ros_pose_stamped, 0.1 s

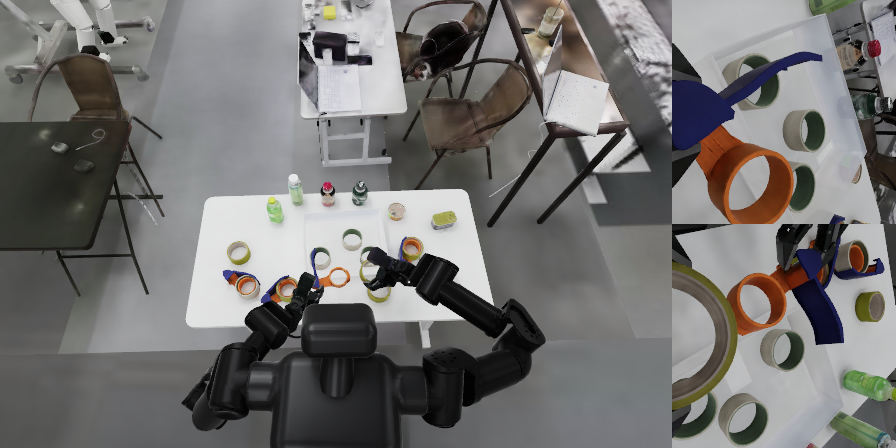R 418 -98 217, 33 58 -75, 91 -39 9, 90. L 389 101 137, 73 -27 -62, -39 -92 -6, 43. Camera -100 -17 1474, 49 3 -87, 3 -100 -2
right_pose: {position: {x: 0.4175, y: -0.0984, z: 0.2170}, orientation: {x: -0.772, y: -0.527, z: -0.318, w: 0.157}}
right_gripper: {position: 0.0901}
left_pose: {position: {x: 0.3891, y: 0.1009, z: 0.1369}, orientation: {x: 0.881, y: -0.191, z: 0.429, w: 0.060}}
left_gripper: {position: 0.0428}

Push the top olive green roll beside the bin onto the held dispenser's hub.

right_pose: {position: {x: 0.4126, y: -0.0628, z: 0.2206}, orientation: {x: -0.751, y: -0.547, z: -0.332, w: 0.163}}
right_gripper: {position: 0.0491}
left_pose: {position: {x: 0.3891, y: 0.1008, z: 0.1369}, orientation: {x: 0.881, y: -0.192, z: 0.429, w: 0.061}}
left_gripper: {position: 0.0000}
